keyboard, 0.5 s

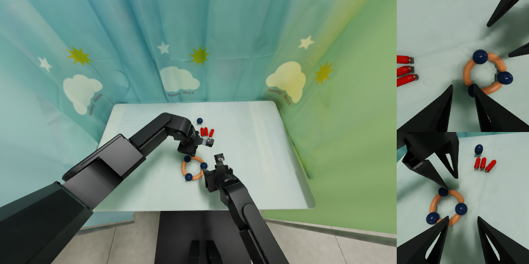R 49 566 146, -36 69 63, 93 18 33, 53. L -21 571 230, 24 96 -13, -25 -7 -96, 39. Base. Camera 629, 0 87 50, 100 0 0

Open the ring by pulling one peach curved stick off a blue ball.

R> a2 f3 w1 L> d3 f4
